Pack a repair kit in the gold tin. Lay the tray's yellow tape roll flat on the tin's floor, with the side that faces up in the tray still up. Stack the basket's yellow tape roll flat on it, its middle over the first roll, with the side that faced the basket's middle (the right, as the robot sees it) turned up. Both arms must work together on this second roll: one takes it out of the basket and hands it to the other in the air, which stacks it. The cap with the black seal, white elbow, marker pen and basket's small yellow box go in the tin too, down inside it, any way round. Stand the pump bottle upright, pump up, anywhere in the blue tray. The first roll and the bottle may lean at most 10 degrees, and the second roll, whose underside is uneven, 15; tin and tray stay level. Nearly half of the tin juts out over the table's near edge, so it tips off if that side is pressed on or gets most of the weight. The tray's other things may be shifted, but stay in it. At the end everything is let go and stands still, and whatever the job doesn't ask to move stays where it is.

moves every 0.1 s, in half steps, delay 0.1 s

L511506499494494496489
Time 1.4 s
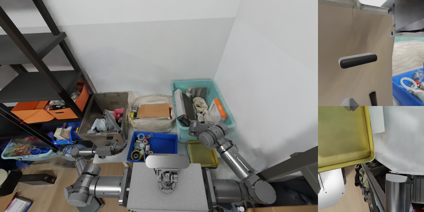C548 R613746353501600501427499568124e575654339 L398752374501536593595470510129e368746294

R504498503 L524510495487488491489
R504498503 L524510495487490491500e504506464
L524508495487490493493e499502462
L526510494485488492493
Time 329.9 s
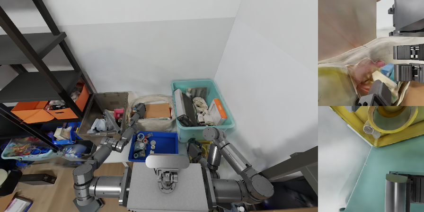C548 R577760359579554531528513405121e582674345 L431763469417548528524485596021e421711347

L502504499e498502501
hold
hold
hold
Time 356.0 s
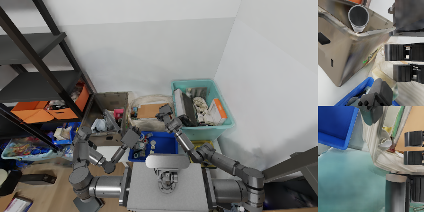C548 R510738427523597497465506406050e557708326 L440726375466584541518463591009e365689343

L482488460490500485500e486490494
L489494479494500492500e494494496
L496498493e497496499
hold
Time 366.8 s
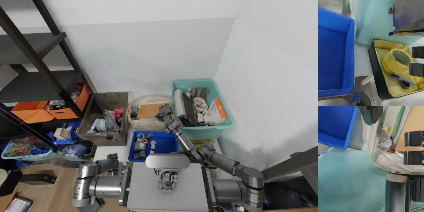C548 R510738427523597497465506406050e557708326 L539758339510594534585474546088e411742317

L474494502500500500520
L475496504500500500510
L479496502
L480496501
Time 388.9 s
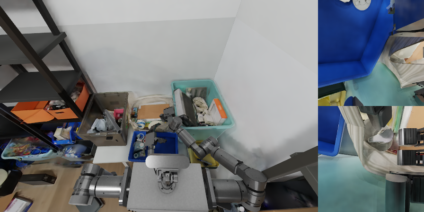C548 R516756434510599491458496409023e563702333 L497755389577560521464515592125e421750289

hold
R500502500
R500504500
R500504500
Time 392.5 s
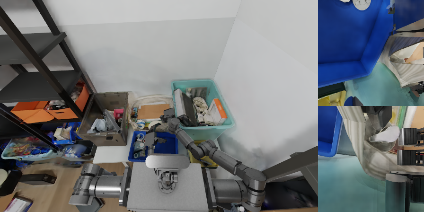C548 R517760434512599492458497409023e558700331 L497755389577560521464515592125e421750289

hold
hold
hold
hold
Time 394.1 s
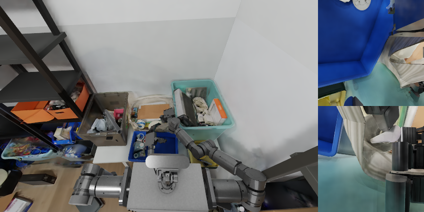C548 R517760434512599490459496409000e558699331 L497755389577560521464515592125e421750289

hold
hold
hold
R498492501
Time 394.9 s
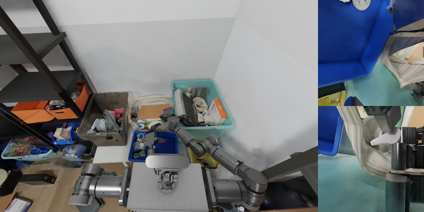C548 R517757434512599490459496409000e558693333 L497755389577560521464515592124e421750289

R498470501503498501500
R495468503
R497466504502496499500
R495466503
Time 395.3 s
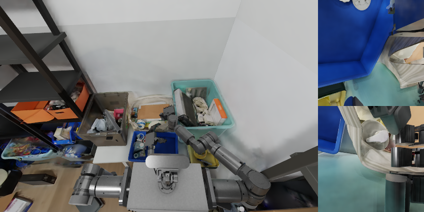C548 R516751435511599491460497409000e557683334 L497755389577560521464515592124e421750289

R495464503500496500500
R496480502
R500494500
hold
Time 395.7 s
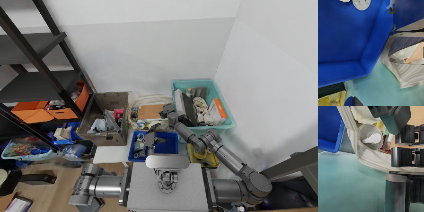C548 R515745435511599492462497408000e557677334 L497755389577560521464515592124e421750289

hold
hold
hold
R503510501500502500519
R503520501500504500519
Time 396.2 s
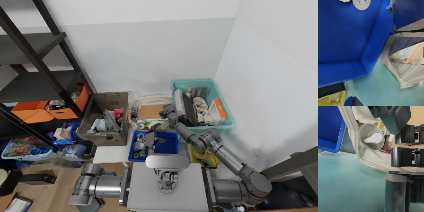C548 R515745435511599492461496408003e557678334 L497755389577560521464515592124e421750289

R504524498500504500512
R504522498500502500509
R502518499500502500508
R502518499
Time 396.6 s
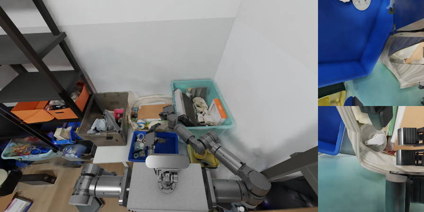C548 R515750434510599491460496409022e557682334 L497755389577560521464515592124e421750289

R502518499
R502516499
R502510499
R502508499
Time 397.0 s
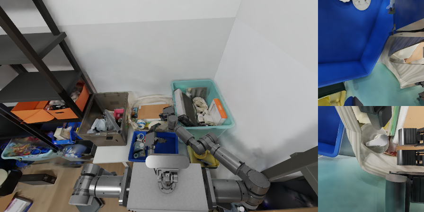C548 R515753434510599491459496409024e557686333 L497755389577560521464515592124e421750289

R500510500
R502510499
R502510499
R500508500
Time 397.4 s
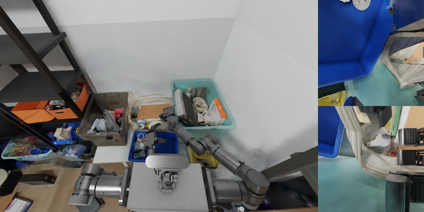C548 R515755434509599491459496409024e558688333 L497755389577560521464515592124e421750289

R500508500
R502508499
R500506500
R500504500
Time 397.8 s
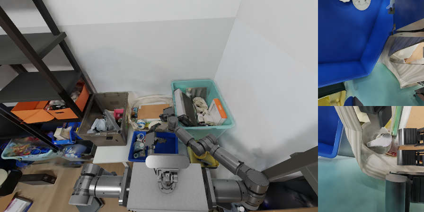C548 R515756434510599492459496409024e558690333 L497755389577560521464515592124e421750289

R502506499
R500506500
R500504500
R500506500
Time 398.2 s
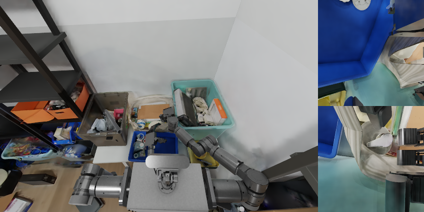C548 R515757434510599492459496409024e558692333 L497755389577560521464515592124e421750289

R500504500
R500506500
R502506499
R502508499
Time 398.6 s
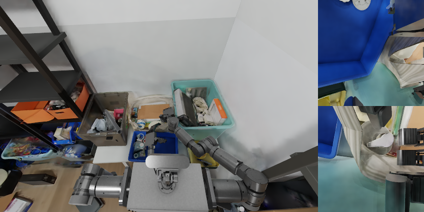C548 R515758435510599492459496409024e558694333 L497755389577560521464515592124e421750289

R500504500501500502500
hold
Re504510500
Re504512498
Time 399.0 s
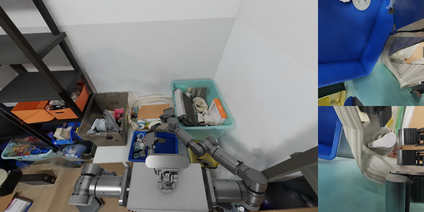C548 R515759434509599492459496409024e558694333 L497755389577560521464515592124e421750289

hold
hold
hold
R502504499
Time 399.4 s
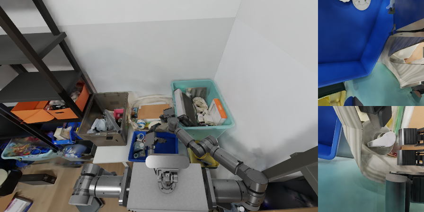C548 R516759434509599492459496409024e559695333 L497755389577560521464515592124e421750289

R502504499
R503504501e501526493
R501504502e500532491
R499508498500502500500e490522489
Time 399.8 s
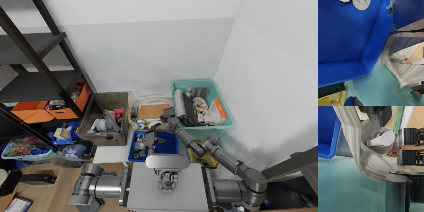C548 R516759435509599492459497409024e560697333 L497755389577560521464515592124e421750289

R501508497e485514488
R499506498
R497504499
R500504500
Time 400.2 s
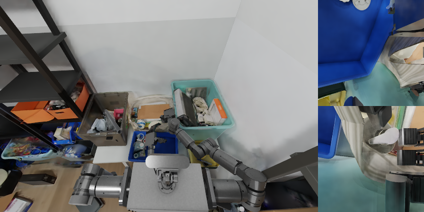C548 R517760435509599492458497409024e560700332 L497755389577560521464515592124e421750289

R500506500
R500506500
R500500500
R500500500
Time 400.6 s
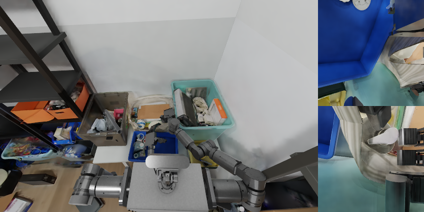C548 R517761435509599493458497409024e559701331 L497755389577560521464515592124e421750289

hold
hold
hold
hold
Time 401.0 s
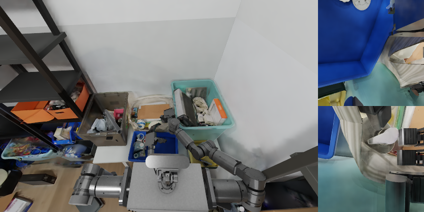C548 R517761435509599493458497409024e558701331 L497755389577560521464515592124e421750289

hold
hold
R502498499499500498500
R504494498498500496500
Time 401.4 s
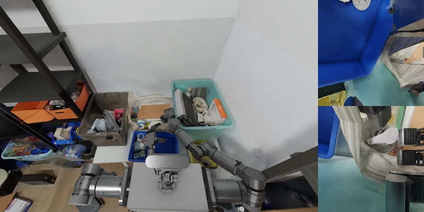C548 R517761435510599493458497409024e558701331 L497755389577560521464515592124e421750289

R504496500
R504498500499500498500
R504500500
R504500498
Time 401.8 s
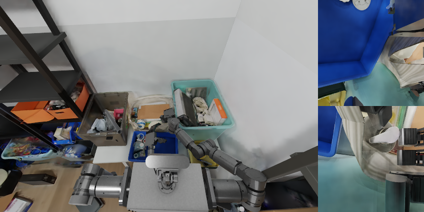C548 R517760434512599491458497409024e558699332 L497755389577560521464515592124e421750289

Re504484507
hold
hold
hold
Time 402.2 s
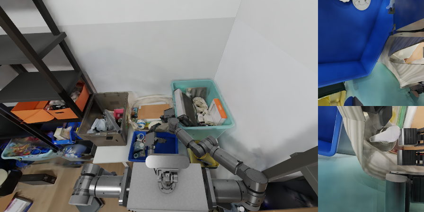C548 R517760434512599491458497409024e559696333 L497755389577560521464515592124e421750289

hold
hold
hold
R501498502499498498500
R504498503498498496500
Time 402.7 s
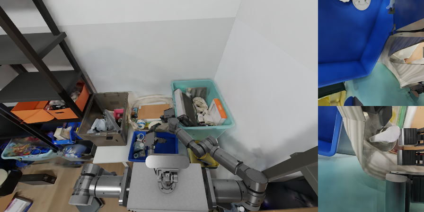C548 R518760434512599491459497409024e559696333 L497755389577560521464515592124e421750289

R504498503
R503500501497500499500
R503500501
hold
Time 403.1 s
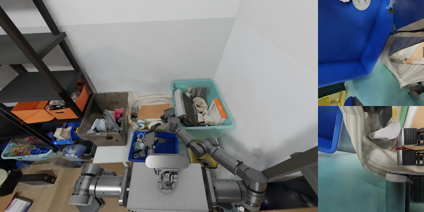C548 R519760434514598490459496409024e559697333 L497755389577560521464515592124e421750289

hold
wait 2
R501502502501500497494
R501504502501500497494
R500506500
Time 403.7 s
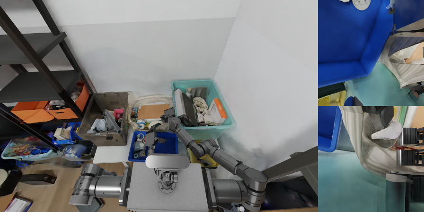C548 R519760435515598490459497409019e559698332 L497755389577560521464515592124e421750289

R500504500499500498492
R502504499499500498492
R503502501500500500492
R503500501500500500493
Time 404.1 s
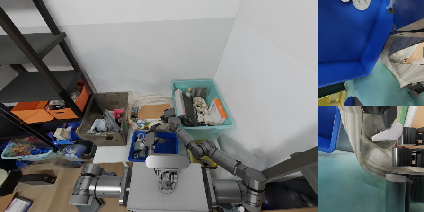C548 R519761435514598490459497409007e558699332 L497755389577560521464515592124e421750289

hold
hold
hold
hold
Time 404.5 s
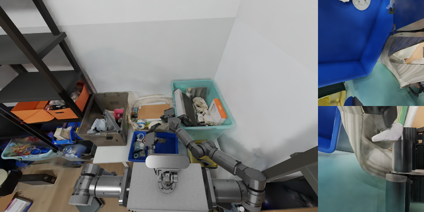C548 R519761435514598490459497409000e558700331 L497755389577560521464515592124e421750289

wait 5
R500498500
R500496500502500499500
R500496500
R500496500
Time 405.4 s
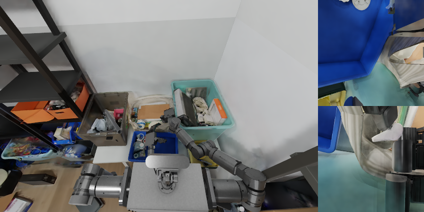C548 R519761435515598490459497409000e558700331 L497755389577560521464515592124e421750289

R500494500503500501500
R501494502e497508495
R501496502e497510495
R500498500e494504496
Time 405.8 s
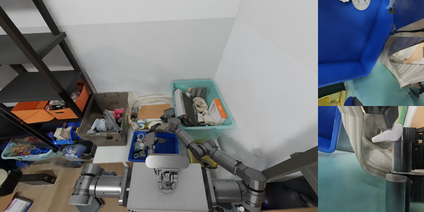C548 R518760435515598491459498409000e559701332 L497755389577560521464515592124e421750289

R500496500502500499500e493504495
R500496500e495508494
R500494500503500501500e497512495
R498494501
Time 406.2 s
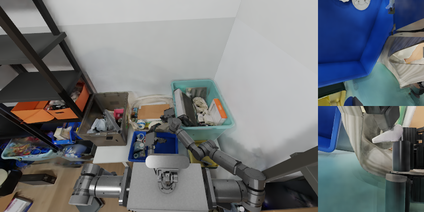C548 R519760435515598492459499409000e560703331 L497755389577560521464515592124e421750289

R498498501e496500497
R498496501502502499500
R500496500
R501494502e505512497
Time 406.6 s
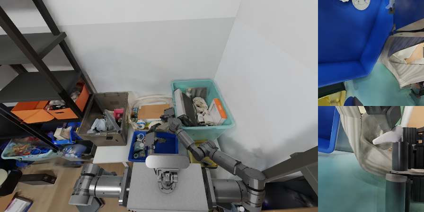C548 R518759435515599493458500409000e560704331 L497754389577560521464515592124e421750289

R498496501503500501500e508516498
R500496500e513518498
R503496501
R501494502503500501500
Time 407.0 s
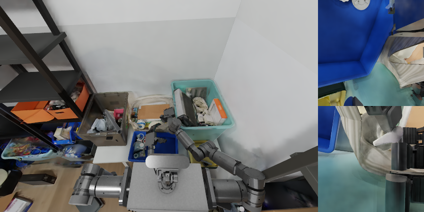C548 R518758435515599494458501409000e560705330 L497754389577560521464515592124e421750289

R500494500
R500496500
R500496500503500501500
R501496502
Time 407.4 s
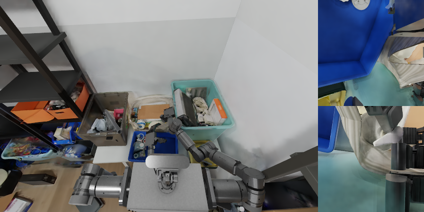C548 R518757435515599496459502409000e561707330 L497754389578560521464515592124e421750289

Re504496504
hold
hold
hold
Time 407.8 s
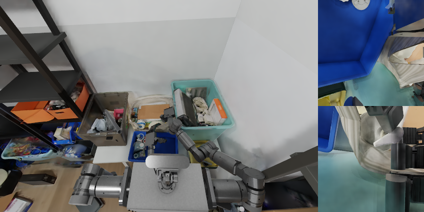C548 R518756435514599497459503409000e561707330 L497754389577560521464515592124e421750289

hold
hold
R497498499
R497496499
R500496500502500499500
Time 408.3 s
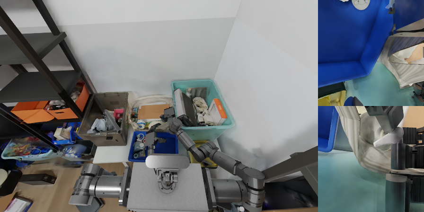C548 R518756435514599497458503409000e561707330 L497754389577560521464515592124e421750289

R500496500
R498496501
R498494501502500499500
R498494501
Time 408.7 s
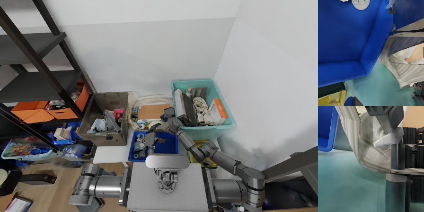C548 R518756435515599497458504409000e561707330 L497754389578560521464515592124e421750289

R498496501503500501500
R498496501
R500496500
R498494501502500499500
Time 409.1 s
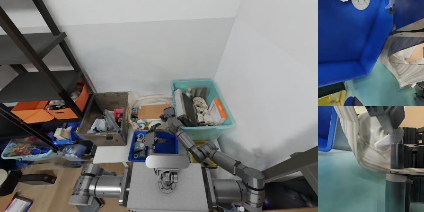C548 R518755435515599499459505409000e561708329 L497754389578560521464515592124e421750289

R498494501
R500496500504500498500
R498496501
hold
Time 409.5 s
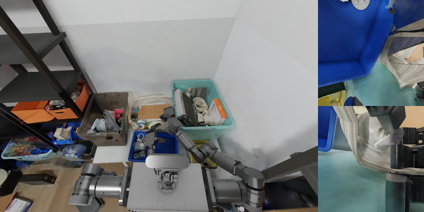C548 R518754435515599500458507409000e561708329 L497754389578560521464515592124e421750289

Re510500506
Re509502504
hold
hold
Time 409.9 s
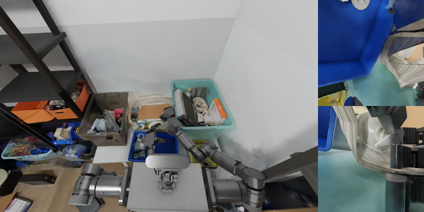C548 R518753435516599501458507409000e562708330 L497754389578560521464515592124e421750289

hold
hold
hold
hold
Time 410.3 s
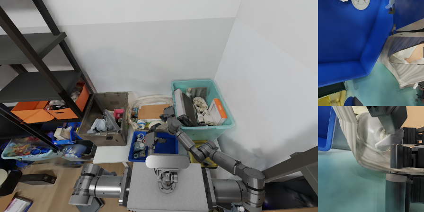C548 R518753436516599501458507409000e562708330 L497754389578560521464515592124e421750289

R502508499498498501500
R504512498496498502500
R504514498495500503500
R502508499
R501508497496500500500
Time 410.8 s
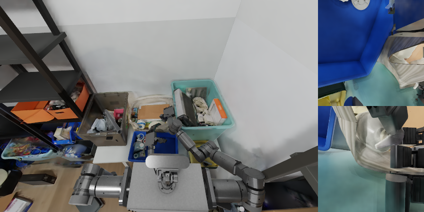C548 R518754436515599500460506409000e562708330 L497755389577560521464515592124e421750289

R501512497
R501512497496500500500
R503512496
R504510498496500500500
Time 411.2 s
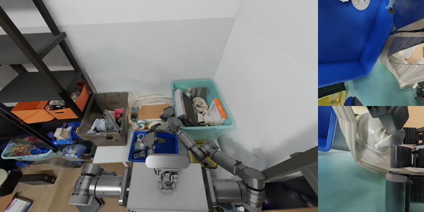C548 R518755436515599498460504408000e562707330 L497755389577560521464515592124e421750289

R504512498
R501510497
R504510498496502500500
R504510498
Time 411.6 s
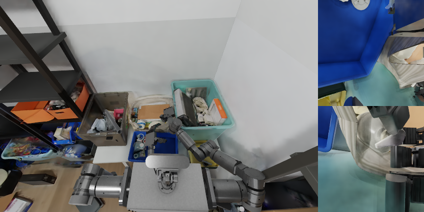C548 R518757435514599496460502408000e562706331 L497755389577560521464515592124e421750289

R502504499
R501506497
R501508497497500499500
R502508499e501486506
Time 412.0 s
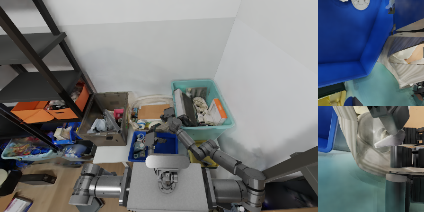C548 R518758435514599494459501409000e561704331 L497755389577560521464515592124e421750289

R502506499497500499500
R502506499
R501508497496500500500
R503508496
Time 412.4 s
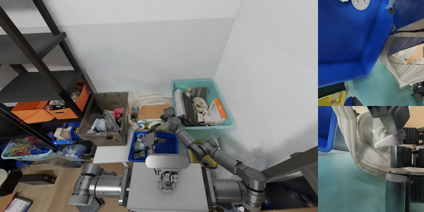C548 R518758436515599493460500408000e561702332 L497755389577560521464515592124e421750289

R501508497e503502501
R504506498498500501514
R504506498496500502514
R503506496496500502523
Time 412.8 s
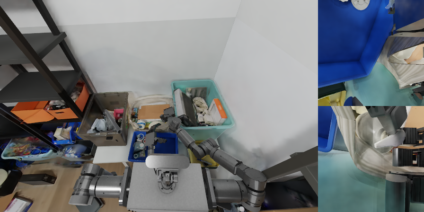C548 R518758436514599492460499408006e561701332 L497755389577560521464515592124e421750289

R504504498497502499512
R502504499500502500506e496492500
hold
hold
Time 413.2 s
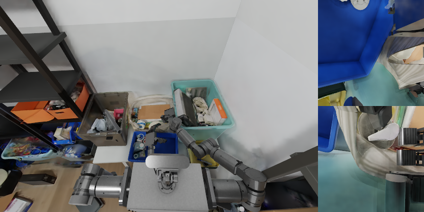C548 R519761435514598490459496409023e561701333 L497755389577560521464515592124e421750289

hold
hold
hold
hold
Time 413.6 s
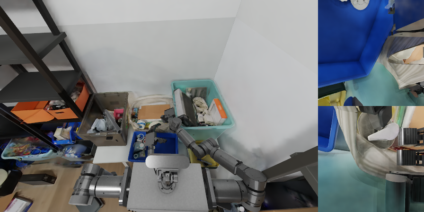C548 R519761435514598490459497409023e561701333 L497755389577560521464515592124e421750289

hold
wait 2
R499502498
R499504498
R500504500
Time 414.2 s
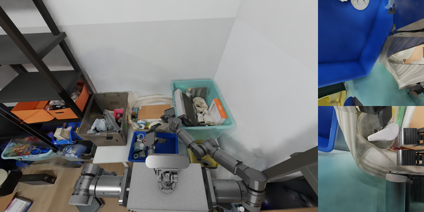C548 R519761435514598490459497409023e561701332 L497755389577560521464515592124e421750289

R499506498
R499504498503500501500
R499504498e509512500
R499506498
